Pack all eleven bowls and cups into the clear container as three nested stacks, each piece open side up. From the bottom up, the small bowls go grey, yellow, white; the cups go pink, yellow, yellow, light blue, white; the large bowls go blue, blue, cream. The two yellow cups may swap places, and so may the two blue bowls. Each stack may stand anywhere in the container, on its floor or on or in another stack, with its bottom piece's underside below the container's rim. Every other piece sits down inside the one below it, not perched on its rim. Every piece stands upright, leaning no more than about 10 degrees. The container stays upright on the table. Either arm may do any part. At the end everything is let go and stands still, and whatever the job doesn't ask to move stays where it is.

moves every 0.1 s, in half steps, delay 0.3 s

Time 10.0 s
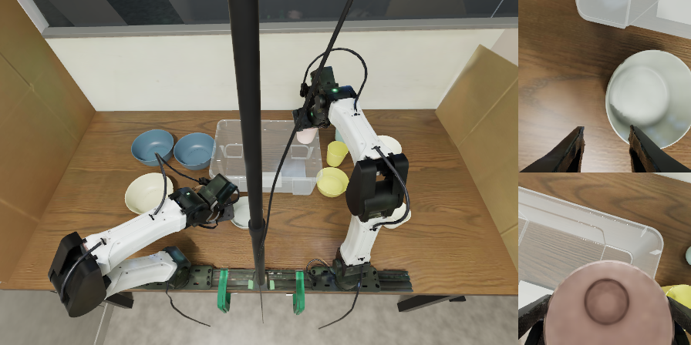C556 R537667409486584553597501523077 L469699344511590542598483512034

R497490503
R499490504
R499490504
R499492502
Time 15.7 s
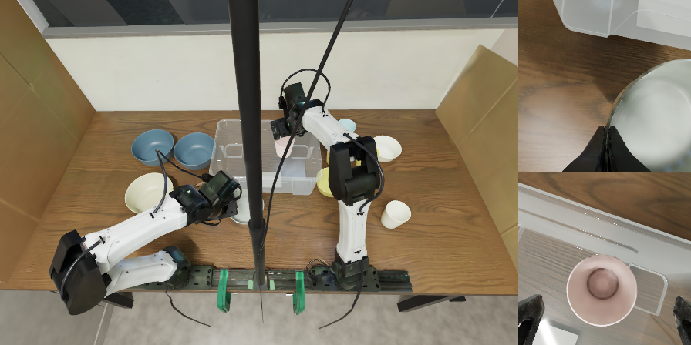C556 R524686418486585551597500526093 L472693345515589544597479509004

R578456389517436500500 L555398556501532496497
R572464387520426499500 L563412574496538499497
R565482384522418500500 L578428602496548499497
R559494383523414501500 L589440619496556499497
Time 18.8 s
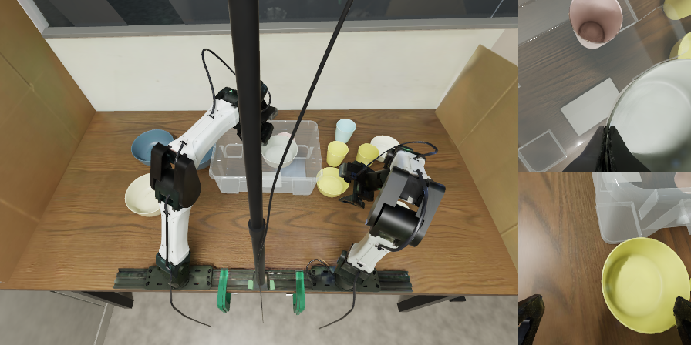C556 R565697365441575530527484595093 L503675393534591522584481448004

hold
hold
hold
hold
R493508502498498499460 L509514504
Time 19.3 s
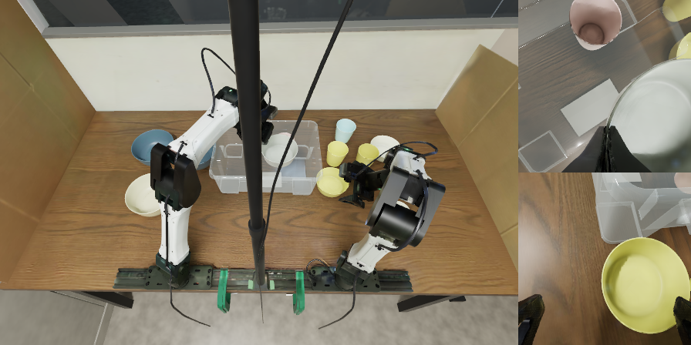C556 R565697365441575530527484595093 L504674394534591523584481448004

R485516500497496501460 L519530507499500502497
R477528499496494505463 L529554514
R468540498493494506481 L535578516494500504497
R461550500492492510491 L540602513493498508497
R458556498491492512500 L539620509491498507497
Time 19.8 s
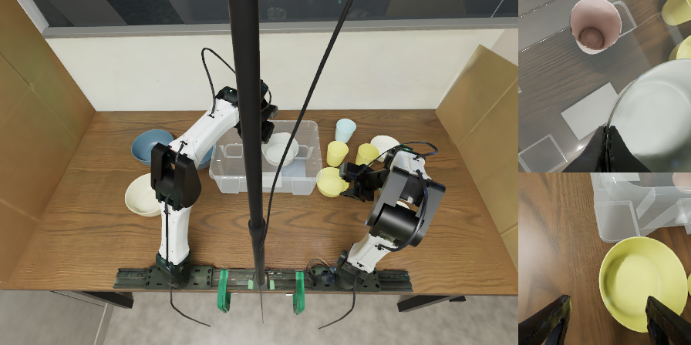C556 R565697365441575530526482595049 L505675395535590524583482448004

R460556497491496512500 L531628503491498507497
R465552497492498510500 L520632499490496509497
R473544498491500507500 L509620495493496508497
R480540496491502507500 L504608491493496508497
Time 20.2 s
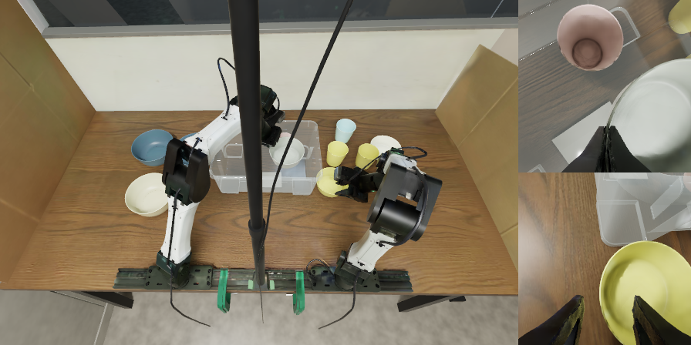C556 R562704367440574529523481596036 L511687401536590525583482447004

R484534498491502507500 L500586485493498506497
R484532496491500507500 L499572487496498505497
R484528496493500506500 L500558485
R484526496493498506500 L500552485496498505497
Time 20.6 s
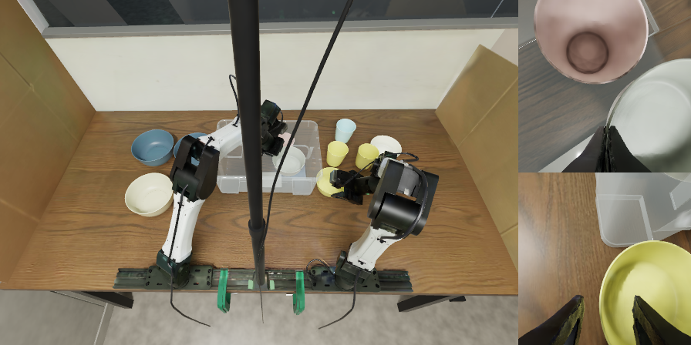C556 R560709368439574530523480595036 L514701403535591524584482448004

R483524493493498508500 L498548484496498505497
R483524493491498507500 L498548482494498504497
R483518493493498506500 L497542480493498506497
R483516493493498506500 L497538480493498506497
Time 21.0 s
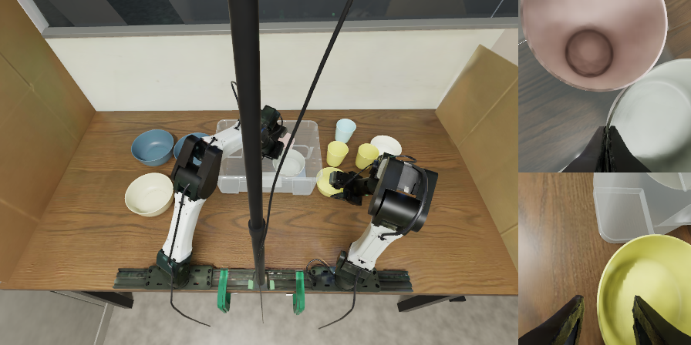C556 R560712369440574530523480595036 L514707404536590526584482448004

R483514493493498506500 L497534481493500506497
R483514493493498506500 L498534482493500506497
R483514493493498506500 L498532482493500506497
R483514493493498506500 L498530482494498504497
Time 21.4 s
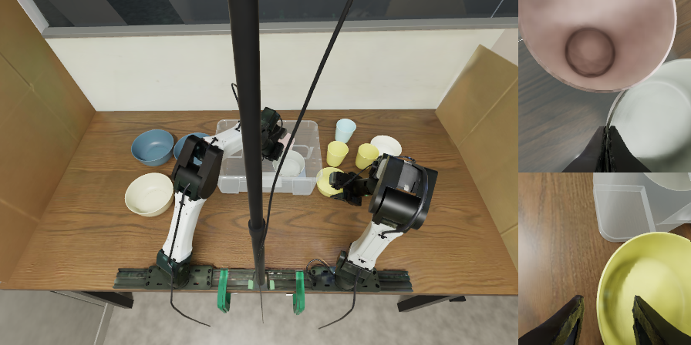C556 R560713369439574530524480595036 L514709404535590526584482448004

R486510492494500504500 L498526482496498505497
R491506494 L500516489
R496502499 L499506497
hold
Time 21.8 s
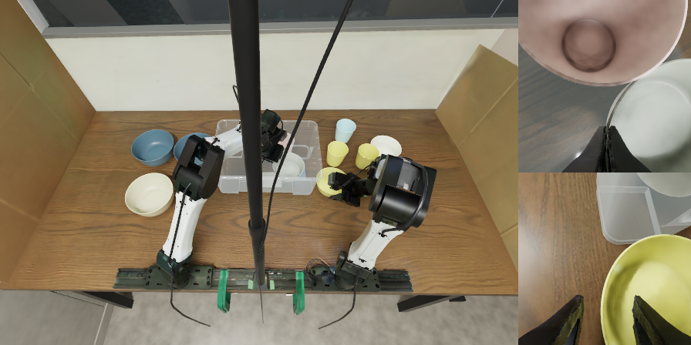C556 R559714368438573528523482596036 L514711402534591524584482449004

hold
hold
hold
hold
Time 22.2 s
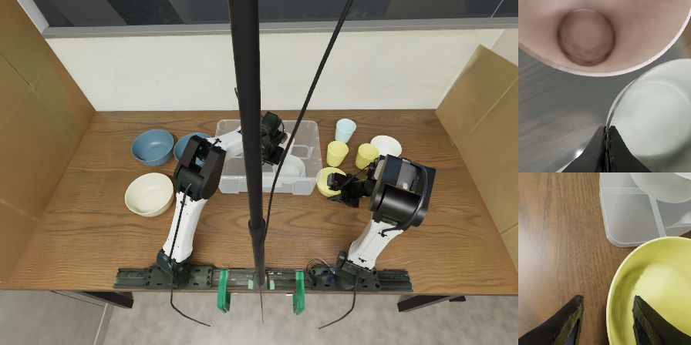C556 R558714368438573528524484596036 L514713401533591524584483449004

hold
R500500500500500500465 L500500500500500500526
R500500500500500500465 L500498500500500500526
R500500500500500500489 L500498500500500500517
hold
L504468512504500495500
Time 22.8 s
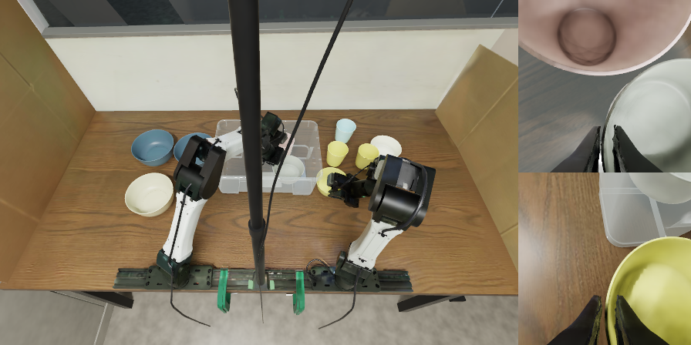C556 R558714368437573528524484596008 L514713401533591524584483449020

R501500498 L506436524509500493500
R516474513506500496496 L509406527512500492500
R534450528513502494496 L512380535515500489500
R547422533517502489496 L503362531515500489500
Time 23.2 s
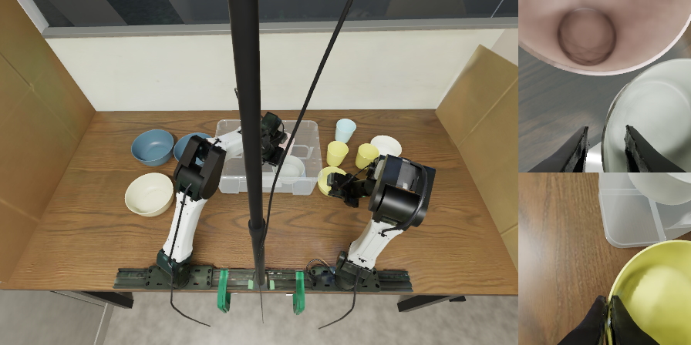C556 R558714368437573528524484596005 L514713401533592524584483449029

R557400535524502488496 L493352523514500491500
R557384518521516489496 L471356514513502494500
R557378507517532489496 L456360508513504494500
R538388506509544495496 L427374506511506498500
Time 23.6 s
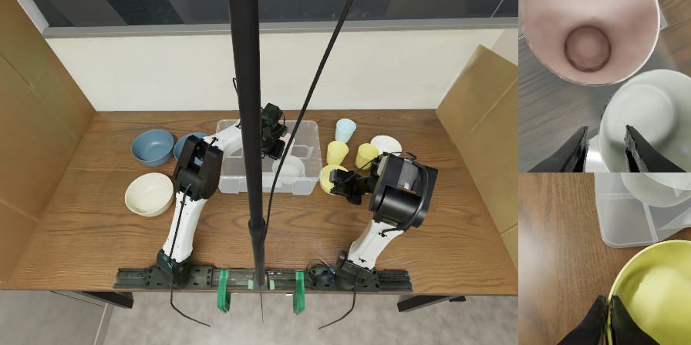C556 R560709369437573527525486596005 L514704403532592523585483450029

R523402511503550499496 L407388507513508501500
R510420519497554503496 L386396507514512501500
R505430521494556504496 L371400505516516502500
R494436526495556502496 L358416500517522505500
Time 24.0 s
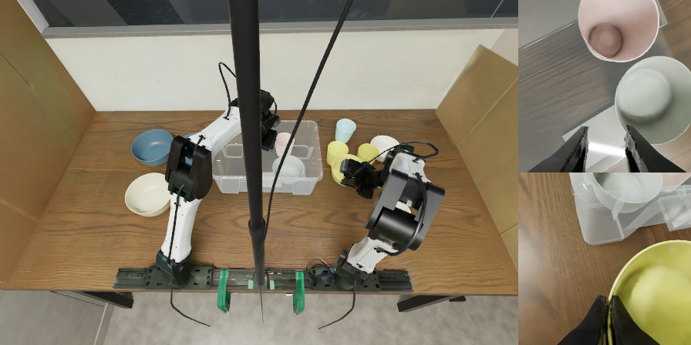C556 R566694368444573539537480591005 L504691402528593522586485451029

R486440525494556504496 L354436494517524507500
R477448525491560505496 L354458490515528510500
R475454527491564505496 L355470486513530511500
R469460531491572505496 L357476487515530512500
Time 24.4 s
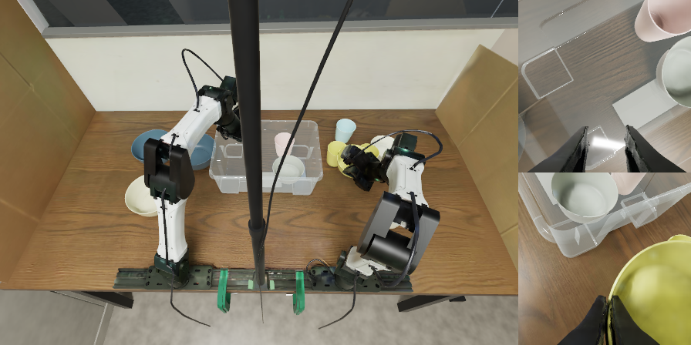C556 R565683372455572552558479579005 L481681404525594525586491450029

R471462536491578505496 L358480489515532510500
R469468541490588505496 L360488490515532510500
R472468549493596502496 L362496491515532510500
R474458565501604498496 L364502492515532510500
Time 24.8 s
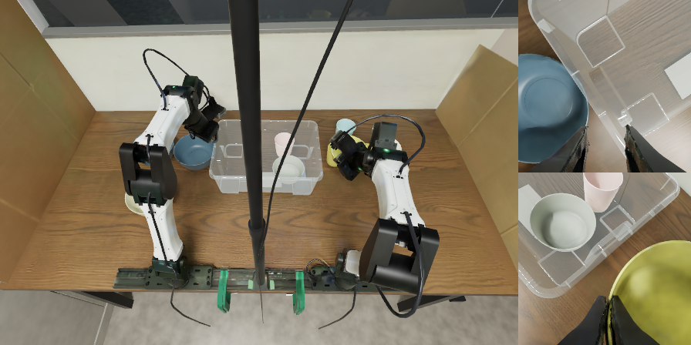C556 R557676378467572561575481563005 L454681404520595526583498444029

R479450576506610496496 L367502495517532511500
R480454578510612495496 L374510498516532508500
R479456576515612495496 L383522497512530507500
R482460568519602495496 L408538498509528506500
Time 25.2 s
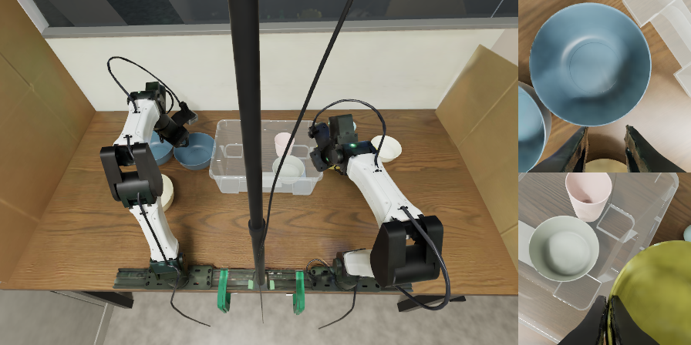C556 R543676383488579560592487536005 L427684403515595527578505437029

R484464563524592494497 L429544500507526503500
R497470551527576496497 L460536504506524500500
R505474541527562498497 L481530505507522498500
R518470526525542497497 L496516505507516498500
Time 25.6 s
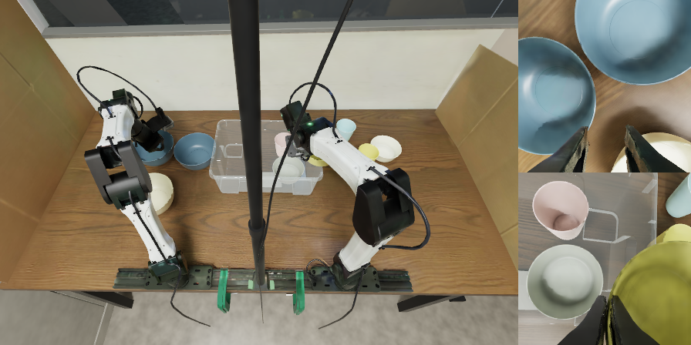C556 R534677391519582553598481494005 L406689402512594531572514432029

R517462522522528498497 L504508501504512495500
R514458518520516497497 L506500500502508494500
R512460518517510496497 L506498502502506494500
R511464517515508495497 L504498501502504494500
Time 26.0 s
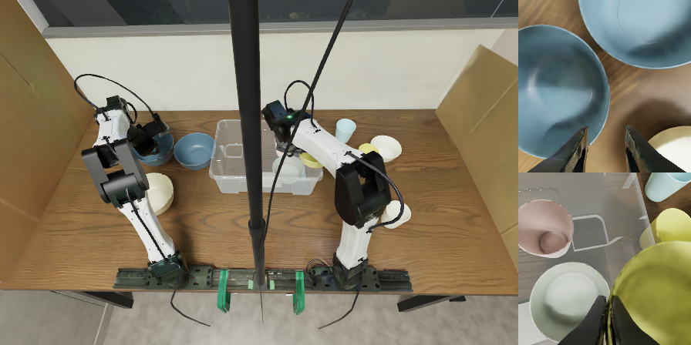C556 R532680394533580549593481469005 L401693403512594532566517427029

R511464517513506494497 L504498501502504494500
R508470512511504494497 L504496501
R508482507507502494497 L504498501
R506492502 L501496503
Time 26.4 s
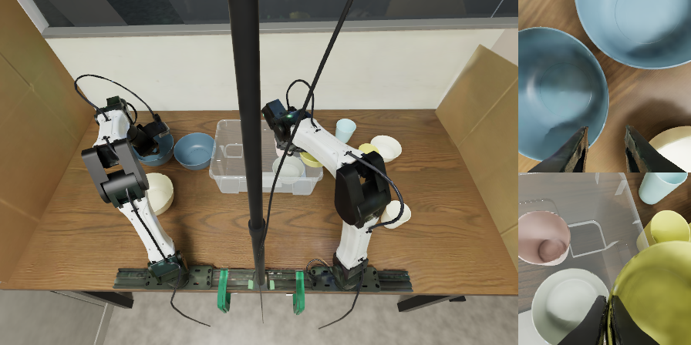C556 R532678395535578551591483463005 L402694403513594532565517426029

R502494501 L499496502
L499496502
L499496504
L497496503
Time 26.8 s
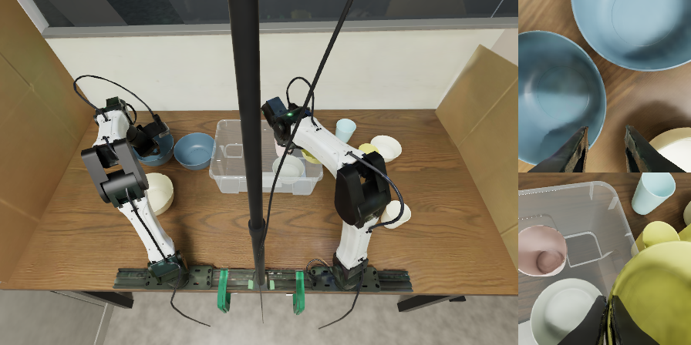C556 R534675396538575554590482461005 L402694403516593532564515425029

L497496503
L499496502
hold
hold
R472500506 L503510503500500500507
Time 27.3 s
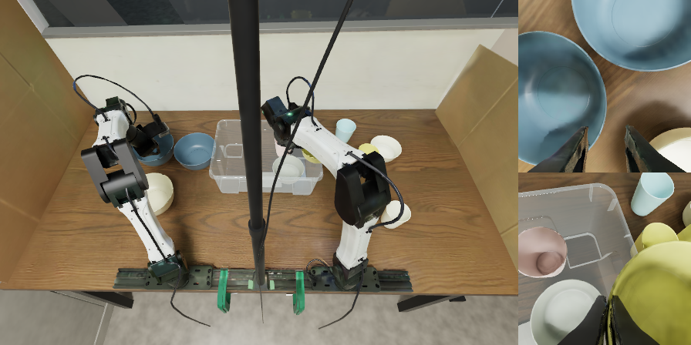C556 R534675396539575554590482461005 L402694403516593533564515425029

R444500510499496502497 L506522507498500499507
R421520516 L509538510
R416544512 L513552511
R431576505494506498497 L513562505494500498500
R444596502494508498497 L516570498491498496500
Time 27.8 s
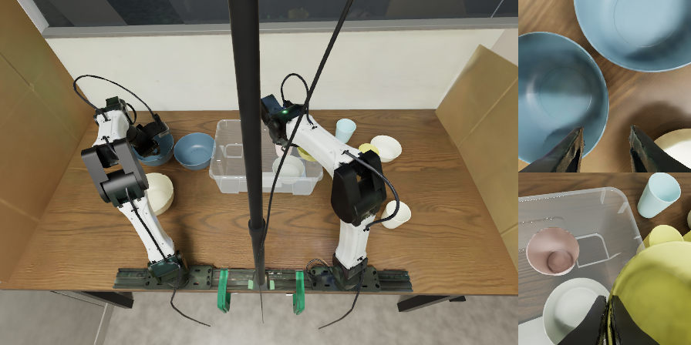C556 R530673397537575555591482463005 L402694403516593533564516425035

R465614501496510499497 L516568493491498496500
R478626502500508500497 L514560492492498499500
R498626493497508497497 L511548494
R513626488492508493497 L511542494496500500500
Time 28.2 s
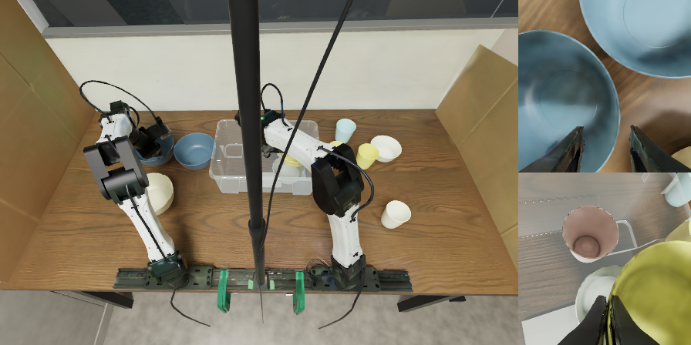C556 R515684399536576554592481466005 L401701407515593535564518425035

R514596491495506496497 L509538493
R514572492499504497497 L511536489
R514552492 L511534489494498500500
R516548491496504494497 L511534489494498500500
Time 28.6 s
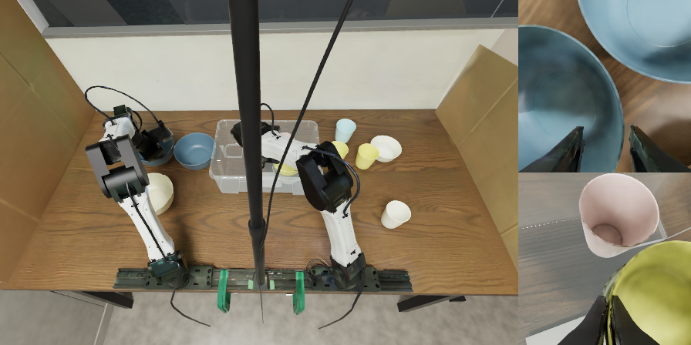C556 R511700400535576554592484463005 L401706408515592535564518425035

R517544489494504493497 L511530487492498499500
R518540488494504493497 L511526487492500499500
R518536488495504496497 L511524487494500500500
R518534488495504496497 L511522487494500500500
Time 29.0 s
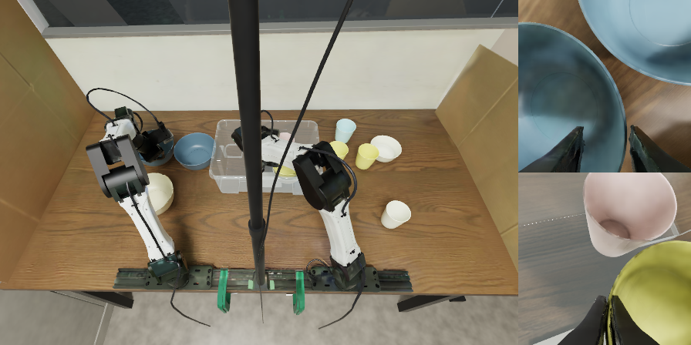C556 R510704401534576556592486463005 L401707409515592536564519426035

R518532486493504495497 L511520487494500500500
R518532488494504493497 L510516491
R514526491495502496497 L505510493
R511520494 L501506496
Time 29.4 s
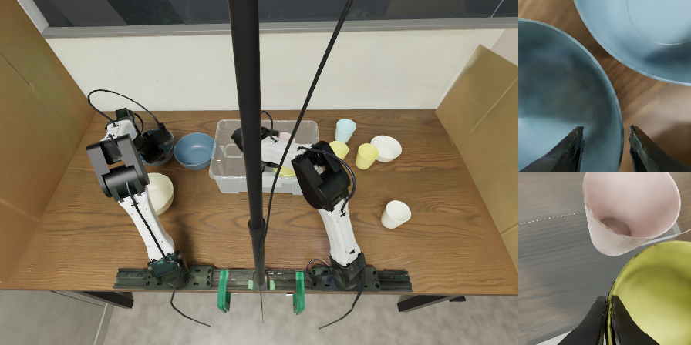C556 R510705401535576555591486462005 L401709408515592535564518425035

R506508496 L499504497
hold
hold
hold
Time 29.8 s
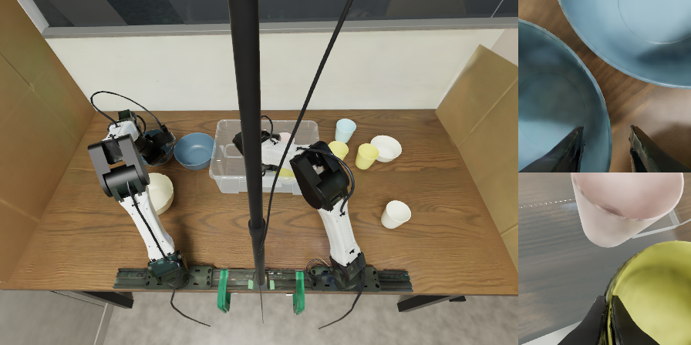C556 R512708399537576553591483462005 L402710407515593533564516425035

hold
R500500500500500500526 L500500500500500500465
R500498500500500500526 L500500500500500500465
R500498500500500500517 L500500500500500500488
hold
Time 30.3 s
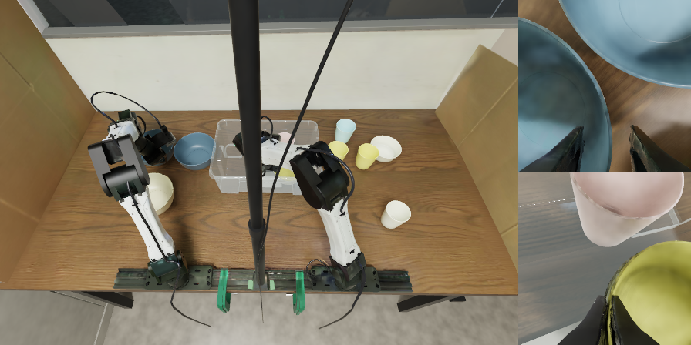C556 R512708399537576553591483462009 L402711407515593533564516425024

R489470511505500504500
R479440520510500508500 L500498500
R477412525512500509500 L495466513506500502497
R473388530515502512500 L491434524511500504497
R492380520513502510500 L488400532517500507497
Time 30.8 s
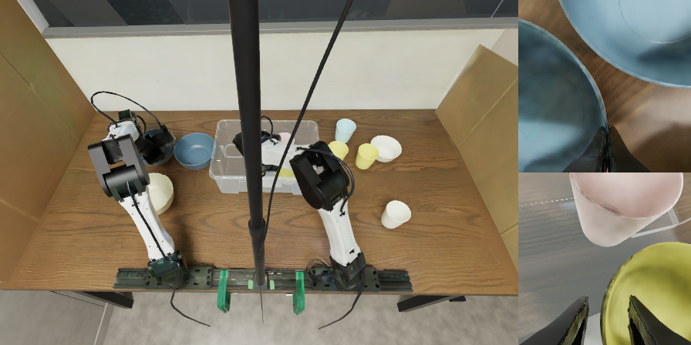C556 R512708399537576553591482462029 L402711407515593533564516425004

R506374511512502509500 L486372542522500509498
R537384499508502507500 L497352531519500507498
R558390499508500507500 L506338517517498507498
R591402503505500509500 L528342505516496504498
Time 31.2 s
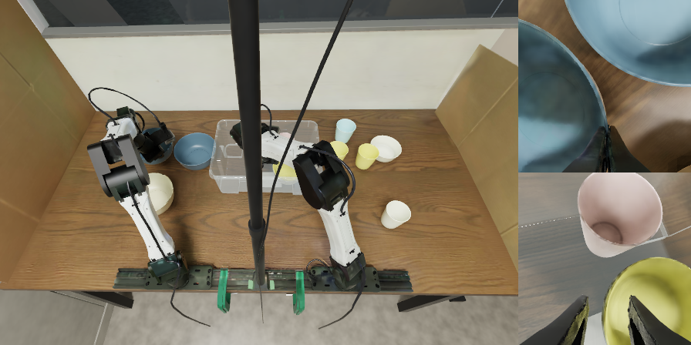C556 R511699400538576552590481462029 L402706407515593532564516425004

R616422500499496508500 L543348493514494503498
R635444501494492509500 L570354485512492503498
R643454502494486510500 L586360482511492504498
R644466499495480513500 L613372475513488505498
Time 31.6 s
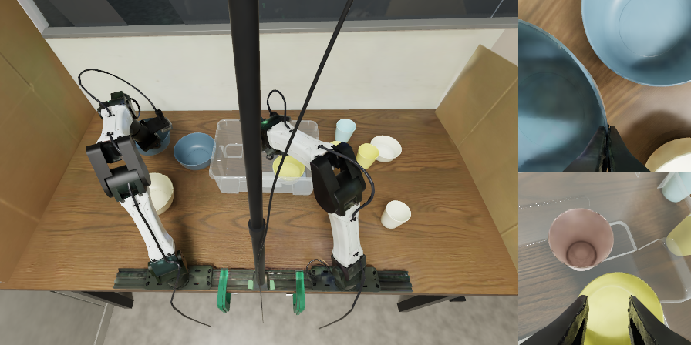C556 R522686400538576553590484458029 L405692407516594530565513425004

R640474499495476513500 L628382470514484503498
R634486499494472515500 L641402459512480503498
R629496501494468515500 L645428447508476501497
R624506501494466515500 L644454445504472501498
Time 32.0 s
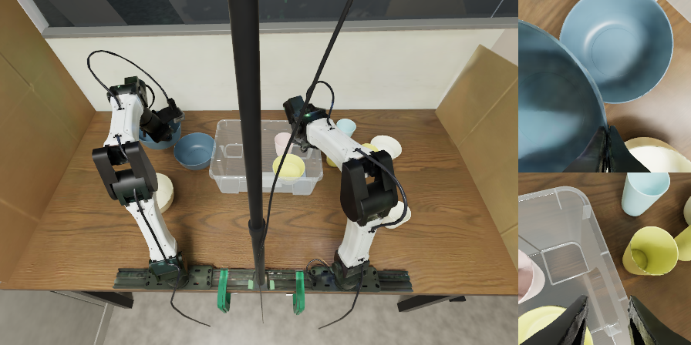C556 R545682402536577552589487456029 L419679403515595528566511426003

R618510505496464516500 L640466450504468501498
R607514507500464515500 L633478457506466502498
R598522513500464515500 L627484462508464501498
R573542511499466514500 L605484468510466502498
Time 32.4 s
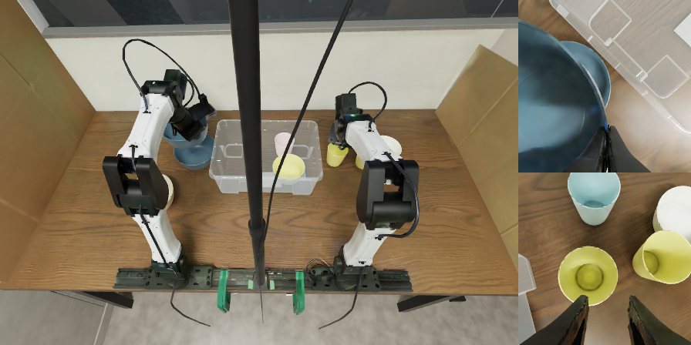C556 R577684402529582550591492460029 L450670396513595529569513428003

R552548514499466513500 L587482474513468501498
R522526520506470511500 L555482487513470501498
R503516520508472507500 L531484497511472500498
R491504518509478506500 L509486506508478501498
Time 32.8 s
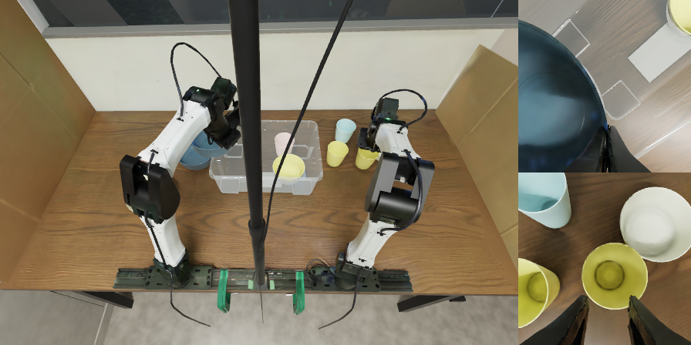C556 R597690401521584550594496467029 L475672388509595529574513434003

R487502510504484506500 L496486509508484501498
R490502505502488505500 L494484510508492501498
R492500503502490505500 L494480510508496501498
R492500503502492505500 L496482509508498501498
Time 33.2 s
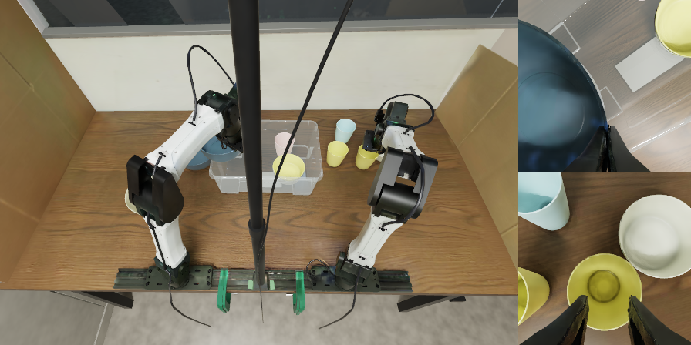C556 R600693404515583553597498475029 L482672386506595531581513443003

R493500502502492505500 L496482509508498501498
R495500502502494505500 L497482507508498501498
R495500502 L498482506506498500498
L500484504
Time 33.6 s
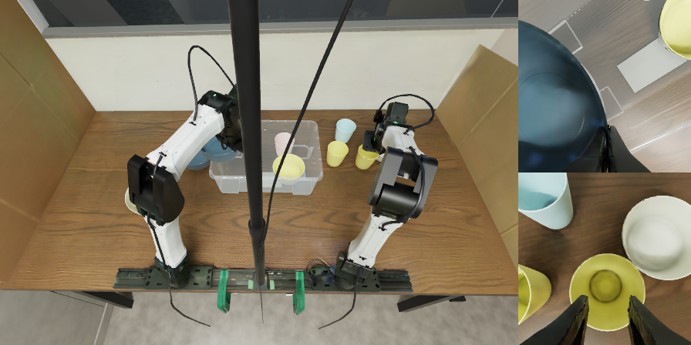C556 R600693404513583554597499477029 L481672386505595532582514445003

L500484504
L502488501
L502492501
L501494498
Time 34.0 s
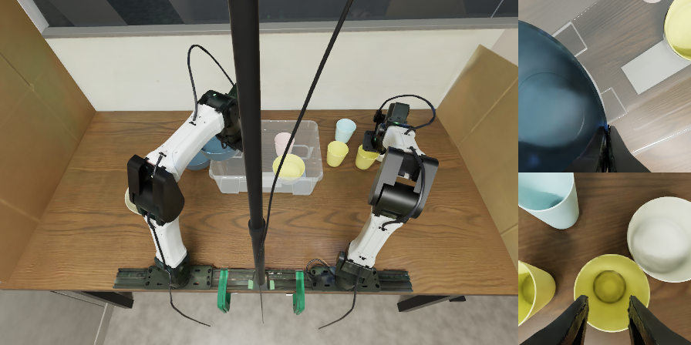C556 R599693404510583554598501479029 L481671387504594533582516446003

L501496498
L501496498
L499496497
L498496499
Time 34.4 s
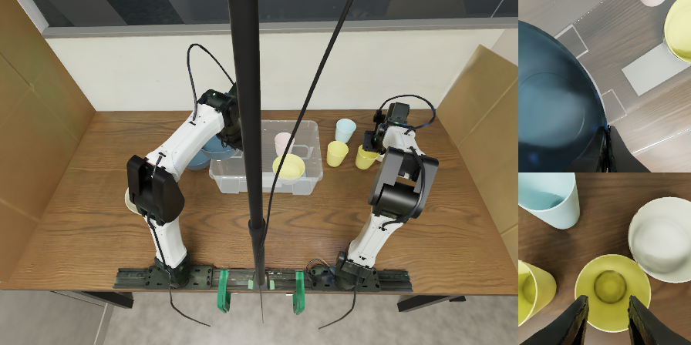C556 R599693404510583555598501480029 L481670387504594534582516446003

L498496499
L500496500
L498496499
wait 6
R507506509500500500540 L521504506500502500498
R515512521500502500540 L542508514
R514524520497500501540 L565526526497504501498
R512522518500500500525 L578558531492502503498
